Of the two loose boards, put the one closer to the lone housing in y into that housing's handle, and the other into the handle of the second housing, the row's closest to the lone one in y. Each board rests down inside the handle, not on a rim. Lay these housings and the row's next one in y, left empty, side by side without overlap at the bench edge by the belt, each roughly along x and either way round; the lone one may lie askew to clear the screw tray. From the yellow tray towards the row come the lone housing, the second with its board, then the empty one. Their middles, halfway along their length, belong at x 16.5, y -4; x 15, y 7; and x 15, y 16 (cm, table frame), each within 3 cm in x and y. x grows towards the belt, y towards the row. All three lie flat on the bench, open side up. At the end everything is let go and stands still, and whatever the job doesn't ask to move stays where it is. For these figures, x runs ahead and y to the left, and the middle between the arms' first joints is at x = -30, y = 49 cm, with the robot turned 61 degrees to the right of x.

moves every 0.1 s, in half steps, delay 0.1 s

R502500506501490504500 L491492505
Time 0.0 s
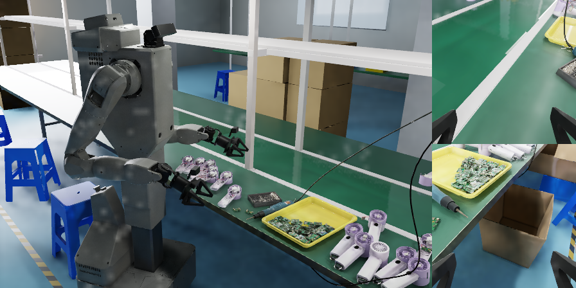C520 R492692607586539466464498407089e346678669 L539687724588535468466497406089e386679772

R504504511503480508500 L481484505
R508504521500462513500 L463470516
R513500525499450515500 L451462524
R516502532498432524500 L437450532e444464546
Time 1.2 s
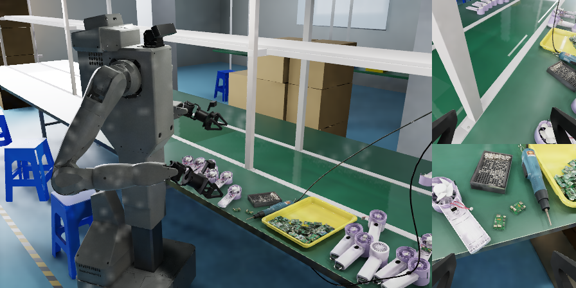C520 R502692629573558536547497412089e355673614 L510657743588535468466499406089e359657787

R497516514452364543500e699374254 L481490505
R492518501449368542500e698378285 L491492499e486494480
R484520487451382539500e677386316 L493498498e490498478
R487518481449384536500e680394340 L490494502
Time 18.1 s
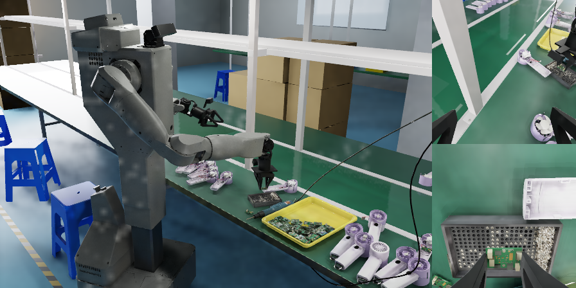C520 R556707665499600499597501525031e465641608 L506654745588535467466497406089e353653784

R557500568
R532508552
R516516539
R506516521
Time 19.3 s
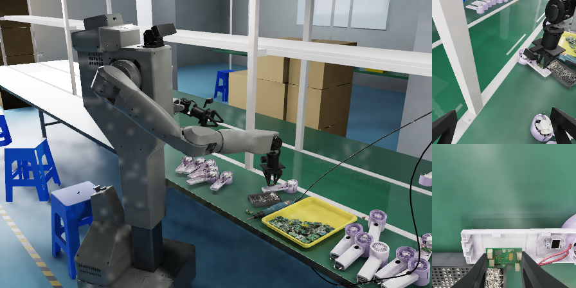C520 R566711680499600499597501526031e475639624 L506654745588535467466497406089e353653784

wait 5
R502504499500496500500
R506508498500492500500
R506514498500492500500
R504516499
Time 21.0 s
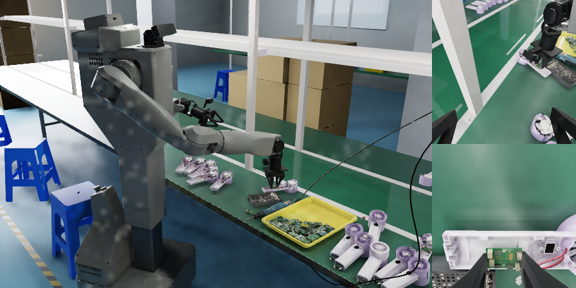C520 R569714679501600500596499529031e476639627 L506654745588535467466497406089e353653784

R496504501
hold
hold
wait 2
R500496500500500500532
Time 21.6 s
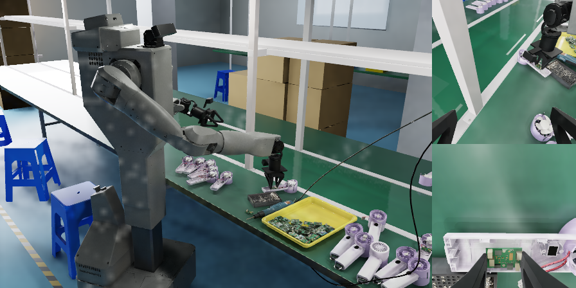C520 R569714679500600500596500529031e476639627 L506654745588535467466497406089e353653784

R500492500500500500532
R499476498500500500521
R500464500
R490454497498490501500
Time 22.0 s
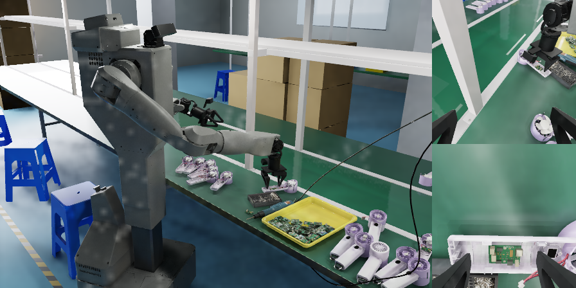C520 R567713680500600500595500530061e475639626 L506654745588535467466497406089e353653784

R483448495497482499500
R467460497496462495500
R452478498494446496500
R440490499492440496500
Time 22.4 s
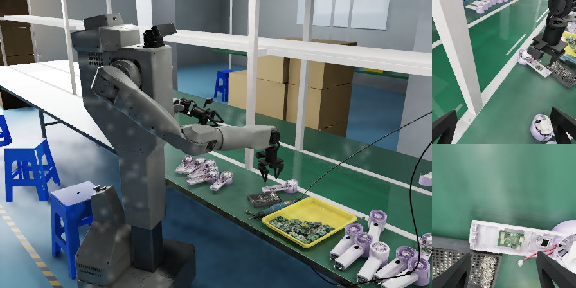C520 R563704681502600499588499548061e475636619 L506654745588535467466497406089e353653784

R438496499492440496500
R441492501493438494500
R442490500495440493500
R444484499497440492500
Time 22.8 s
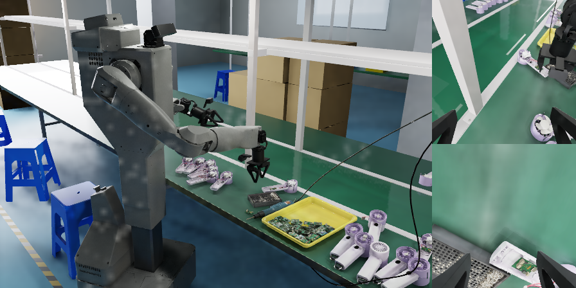C520 R549705683505600495558501582061e471634609 L506654745588535467466497406089e353653784

R444486497497440492500
R444486497497440492500
R441490501497440492500e464506456
R441490501499440492500e457516458
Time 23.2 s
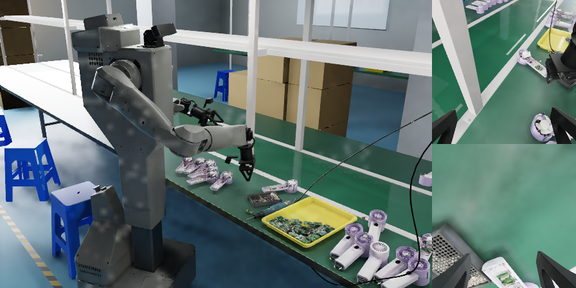C520 R538703684512599497516500599061e467631600 L506654745588535467466497406089e353653784

R437494504502440493500
R430500502500440496500
R436496500500440494500
R441490501501440491500
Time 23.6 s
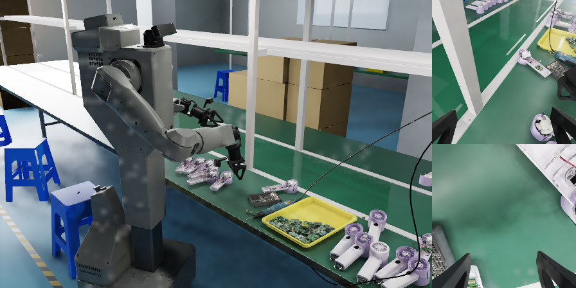C520 R525703686517598505472499596061e460632592 L506654745588535467466497406089e353653784

R442488500504440492500
R441488501504440494500
R442492498502442493500
R450490497502440493500
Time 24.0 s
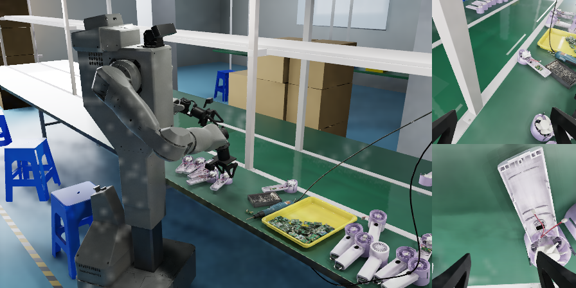C520 R511702688516597517433498574061e456627584 L506654745588535467466497406089e353653784

R461484499505440492500
R476496498504458492500
R480514497502474493500
R489524498501490497500e482528496
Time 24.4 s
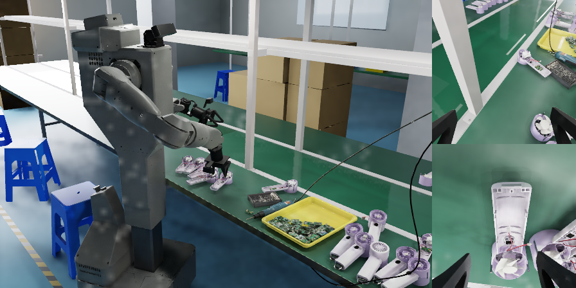C520 R504701688513596523412501547061e458616580 L506654745588535467466497406089e353653784

R487530500
R492520501
R504506499
R510496498
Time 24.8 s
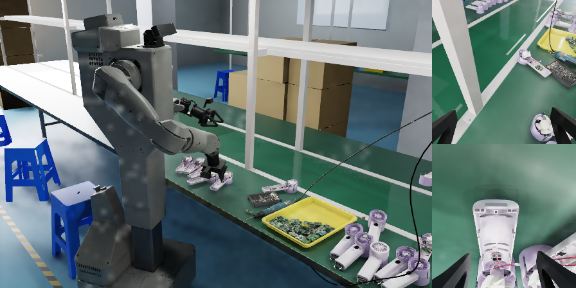C520 R500707688511596525410499544061e455620580 L506654745588535467466497406089e353653784

R508496499
R506496498
R504498499
R504498499
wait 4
R505506502500504500500
R508514505500508500500
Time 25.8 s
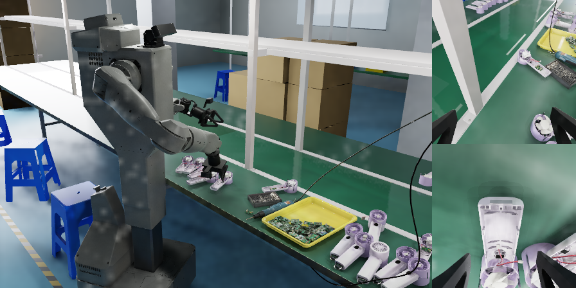C520 R501706688512596525411500545061e455620580 L506654745588535467466497406089e353653784

R508530504500506500500
R493546505e485542512
R489544504e482544509
R486540503
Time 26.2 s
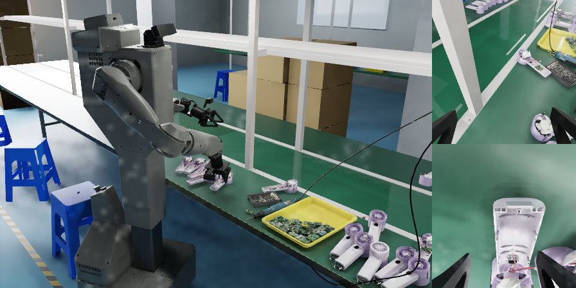C520 R505711688515596524412502547061e454624581 L506654745588535467466497406089e353653784

R491524503
R500512500
R501504502e490516502
R497504503e490516502
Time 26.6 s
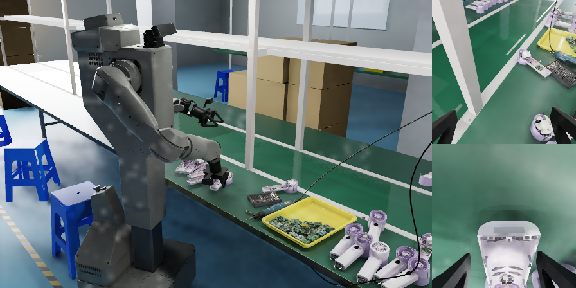C520 R503715688513596524412500547061e453628582 L506654745588535467466497406089e353653784

R496504501
R490508497
R493506498
R496504500
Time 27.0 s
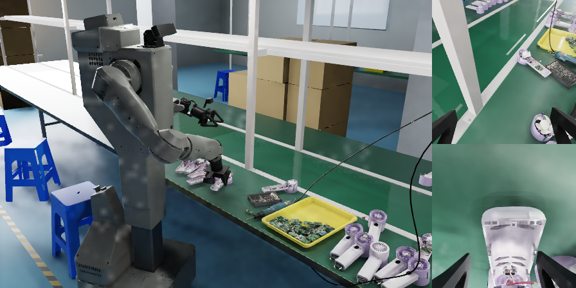C520 R505714689515596525412501547061e452629582 L506654745588535467466497406089e353653784

R496504500
hold
hold
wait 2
R500500500500500500460
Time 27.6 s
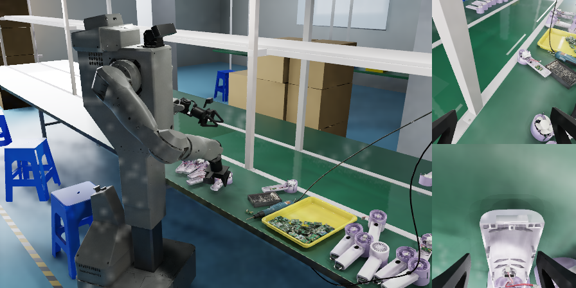C520 R504715689514596525412501547061e452629582 L506654745588535467466497406089e353653784

R500500500500500500460
R500500500500500500460
R500500500500500500460
R500500500500500500460
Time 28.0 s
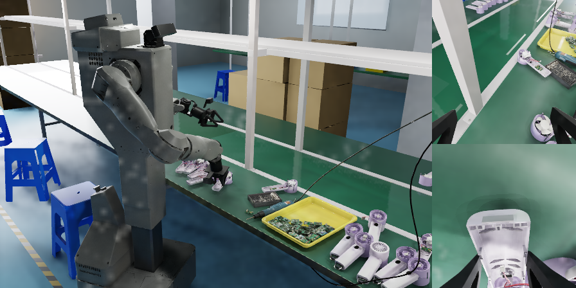C520 R504715689514596525412501547041e452629582 L506654745588535467466497406089e353653784

R500500500500500500460
R500492500
R500486500
R504468499
R504454500
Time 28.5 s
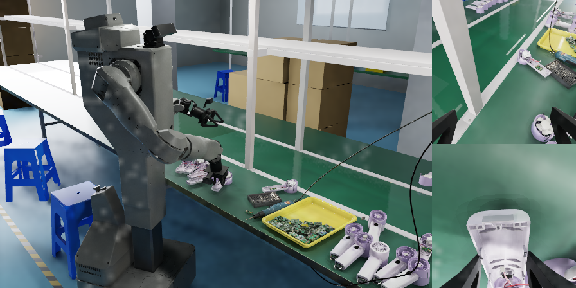C520 R503714689513596524412500548041e452629582 L506654745588535467466497406089e353653784

R543450506501508497490
R579454507500516496490
R605478508499520496490
R616490513499522498490
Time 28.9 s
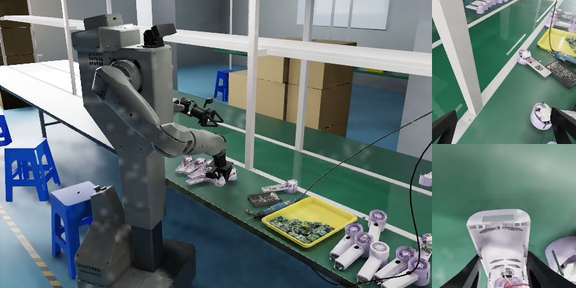C520 R511708688513596523416499555041e457624583 L506654745588535467466497406089e353653784

R623496515501524497490
R619498516501524497490
R617504517499524498490
R611508519500524500490
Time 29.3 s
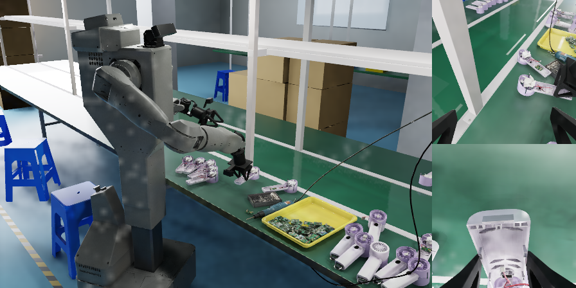C520 R536707689519596519427500568041e465624592 L506654745588535467466497406089e353653784

R575524519502516499490
R542538516502506499490
R513534512
R502530506
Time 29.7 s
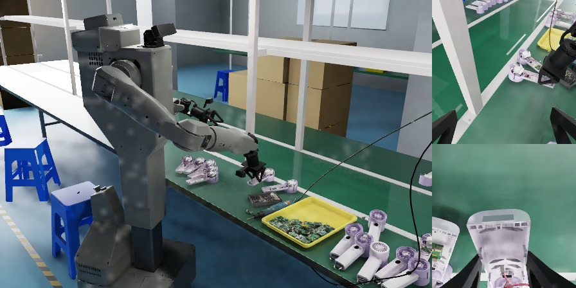C520 R550711691521596518434500575041e471626602 L506654745588535467466497406089e353653784

R502514506
R502506506
R505502507
R503500508
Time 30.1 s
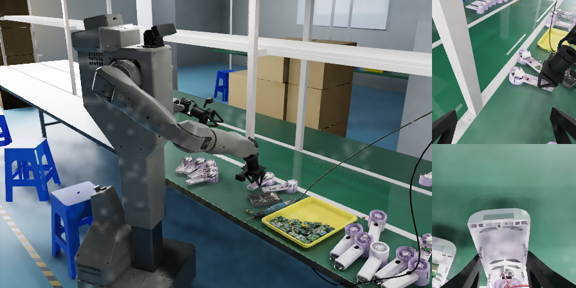C520 R549715690520596518434500575041e471628603 L506654745588535467466497406089e353653784

R503498508
R502498506
R502498506
hold
hold
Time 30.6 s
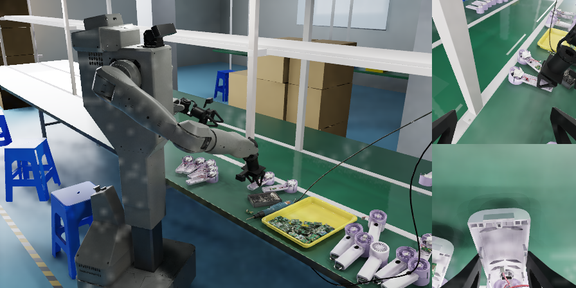C520 R550715691520596518434500575041e471628603 L506654745588535467466497406089e353653784

hold
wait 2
R499498498500500500521
R499498498500500500521
R499484498500500500518
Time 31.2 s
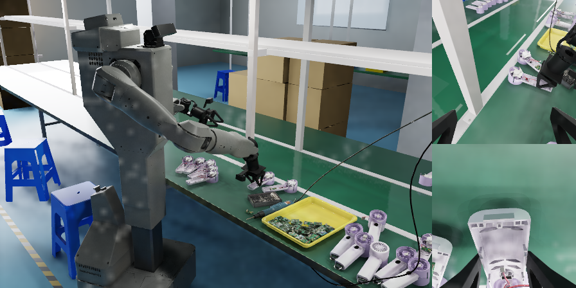C520 R550715691521596518434500575049e471628603 L506654745588535467466497406089e353653784

R500472500
R499452498
R500440496
R495444463499496498500
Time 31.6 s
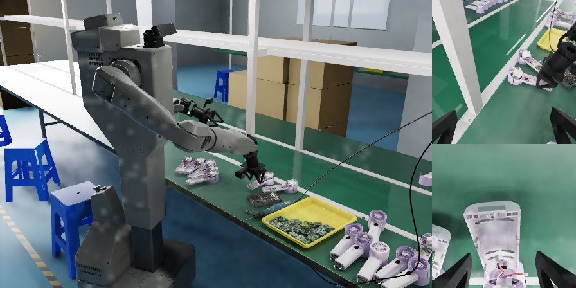C520 R549710692520596519434499575060e471626601 L506654745588535467466497406089e353653784

R491452435499490498500
R483474395499484498500
R482494370499482498500
R481498362500484496500
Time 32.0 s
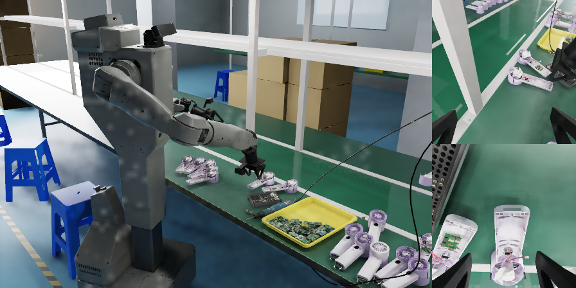C520 R546703681518596522427499568060e468617591 L506654745588535467466497406089e353653784

R483490368500484496500e434466420
R481488373501482497500e431476427
R479494373501482497500
R470504372502482499500
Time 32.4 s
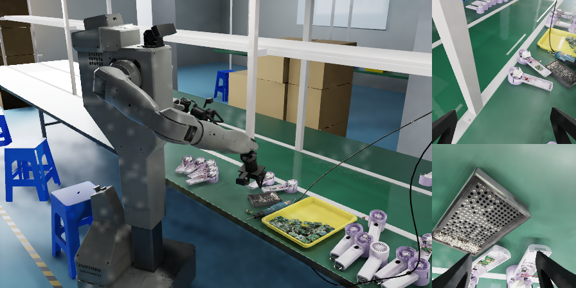C520 R543702656518595525418500557060e457609576 L506654745588535467466497406089e353653784

R475498373501484497500e429488445
R487508400501488497500e442508464
R488530428502492499500
R489544466
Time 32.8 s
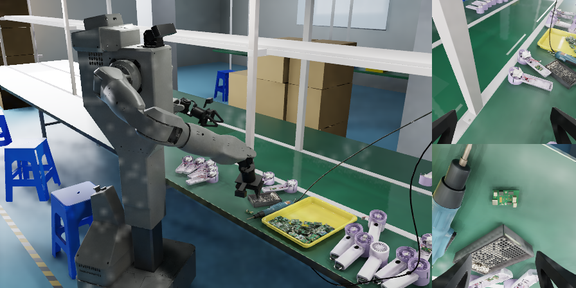C520 R539703634516595528412502547060e446606567 L506654745588535467466497406089e353653784

R486542492
R492530503e494530507
R500520504e494528507
R496518501
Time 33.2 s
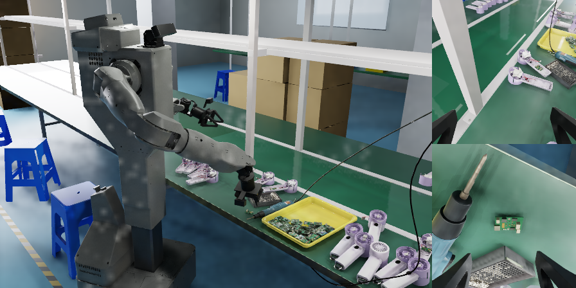C520 R537710632516594529411501545060e444610567 L506654745588535467466497406089e353653784

R495514498
R497508499
hold
hold
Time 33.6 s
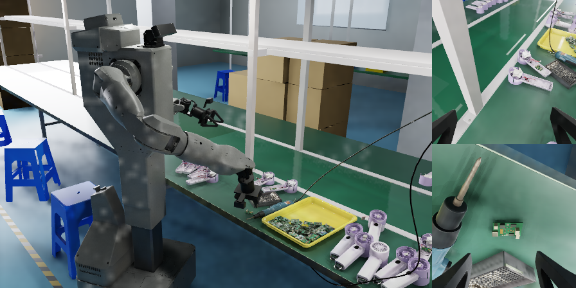C520 R537712632515594530411500545060e444612568 L506654745588535467466497406089e353653784

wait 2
R498504501500502500492
R499508503500502500492
R498518505
R496526508
R496532508
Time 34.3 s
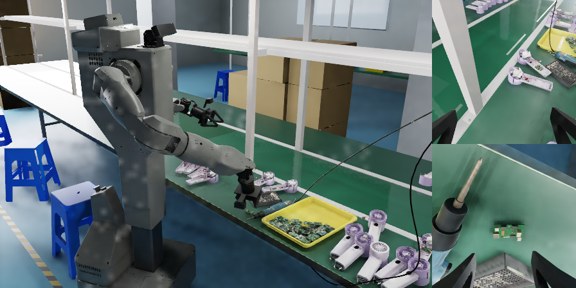C520 R537713632515594529411500546052e444613568 L506654745588535467466497406089e353653784

R496532506
R499524503
R498518501
R500512500
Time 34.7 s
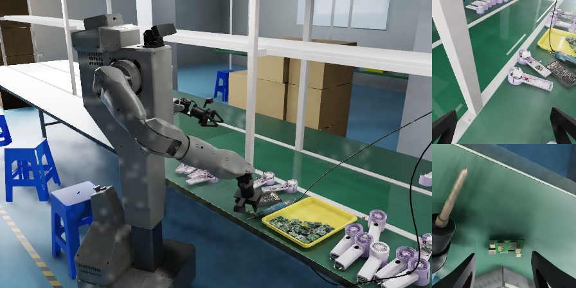C520 R537718633515594529411500546052e445616570 L506654745588535467466497406089e353653784

R500508500
R498506501
R498504501
hold
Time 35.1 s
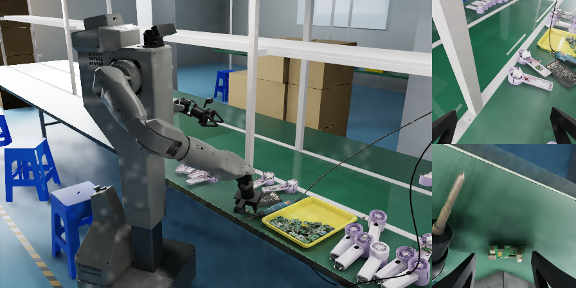C520 R537719633515594530411500546052e445616570 L506654745588535467466497406089e353653784

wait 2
R499502498500500500495
R500502500500500500495
R500500500500500500491
R500500500500500500491
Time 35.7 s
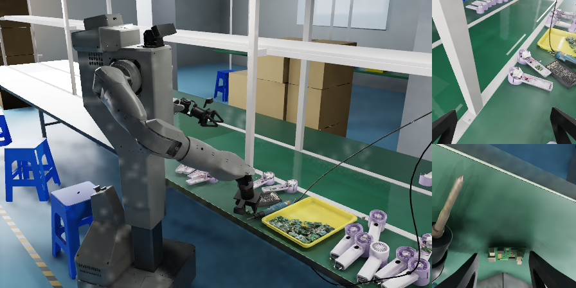C520 R537720633515594529411500546046e445617570 L506654745588535467466497406089e353653784

R500500500500500500491
R500500500500500500491
R500500500500500500491
R500500500500500500491
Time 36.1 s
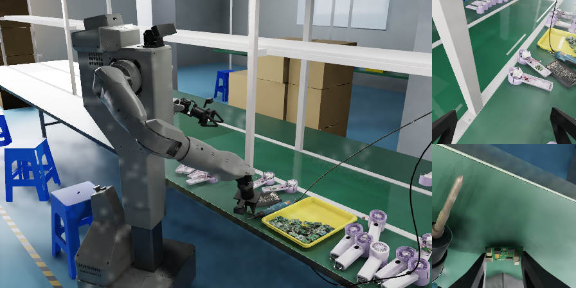C520 R537720633515594529411500546032e445617570 L506654745588535467466497406089e353653784

R500500500500500500491
R500500500500500500495
R500500500500500500495
R500492500500500500495
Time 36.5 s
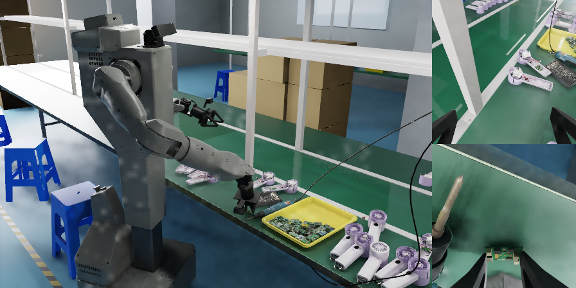C520 R537720633515594529411500546031e445617570 L506654745588535467466497406089e353653784

R500486500500500500505
R501466502
R500450506
R507446512498516501500
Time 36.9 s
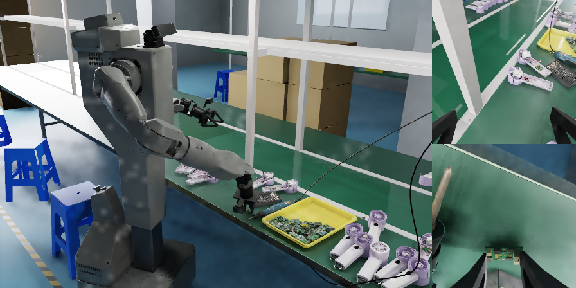C520 R535718634514594529411500545031e444616570 L506654745588535467466497406089e353653784

R513450523496532501500
R511470547497548503500
R503490567498558507500
R490512578498562511500
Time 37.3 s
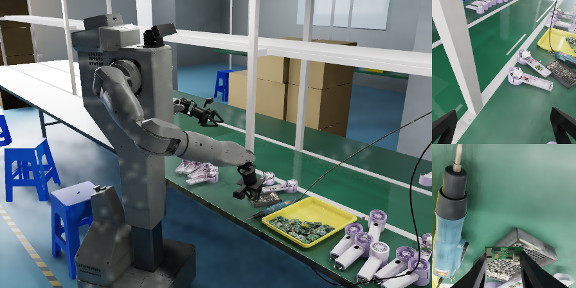C520 R542706637524595521426503568031e444617570 L506654745588535467466497406089e353653784

R489516585499566513500
R503502589497576514500e548540555
R515486593494586513500e557544568
R519482604495596515500e566548582
